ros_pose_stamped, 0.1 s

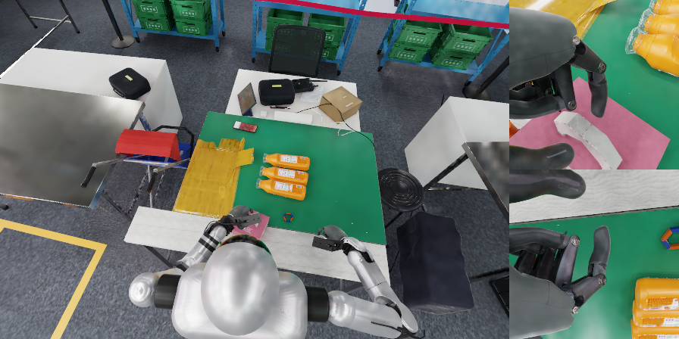R 315 -328 173, 7 47 -88, 91 32 25, 29, tips 18 103 119, 9 131 139, -4 97 79, -24 102 82, -45 98 76. L 397 5 134, 10 -57 -81, -89 32 -34, 31, tips 1 -102 120, -4 -131 142, -11 -95 78, -31 -98 78, -52 -94 71. Camera -85 -23 1341, 54 2 -84, 8 -100 3
right_pose: {position: {x: 0.3147, y: -0.3284, z: 0.1731}, orientation: {x: -0.537, y: -0.807, z: -0.224, w: 0.103}}
right_gripper: {position: 0.0285}
right_thumb: {thumb_x: 0.0177, thumb_y: 0.1028, thumb_z: 0.1186}
right_index: {index_x: 0.0085, index_y: 0.1306, index_z: 0.1388}
right_middle: {middle_x: -0.0042, middle_y: 0.0969, middle_z: 0.0786}
right_ring: {ring_x: -0.0238, ring_y: 0.1020, ring_z: 0.0823}
right_little: {little_x: -0.0452, little_y: 0.0985, little_z: 0.0757}
left_pose: {position: {x: 0.3969, y: 0.0045, z: 0.1345}, orientation: {x: 0.511, y: -0.803, z: 0.283, w: 0.115}}
left_gripper: {position: 0.0308}
left_thumb: {thumb_x: 0.0008, thumb_y: -0.1016, thumb_z: 0.1204}
left_index: {index_x: -0.0045, index_y: -0.1312, index_z: 0.1418}
left_middle: {middle_x: -0.0114, middle_y: -0.0953, middle_z: 0.0777}
left_ring: {ring_x: -0.0309, ring_y: -0.0983, ring_z: 0.0782}
left_little: {little_x: -0.0516, little_y: -0.0941, little_z: 0.0713}

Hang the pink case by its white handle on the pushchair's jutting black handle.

right_pose: {position: {x: 0.3146, y: -0.3281, z: 0.1729}, orientation: {x: -0.537, y: -0.807, z: -0.225, w: 0.102}}
right_gripper: {position: 0.0323}
right_thumb: {thumb_x: 0.0179, thumb_y: 0.1033, thumb_z: 0.1181}
right_index: {index_x: 0.0086, index_y: 0.1300, index_z: 0.1385}
right_ring: {ring_x: -0.0238, ring_y: 0.1020, ring_z: 0.0822}
left_pose: {position: {x: 0.3984, y: 0.0019, z: 0.1289}, orientation: {x: 0.509, y: -0.804, z: 0.285, w: 0.115}}
left_gripper: {position: 0.0294}
left_thumb: {thumb_x: 0.0010, thumb_y: -0.1020, thumb_z: 0.1200}
left_index: {index_x: -0.0044, index_y: -0.1305, index_z: 0.1416}
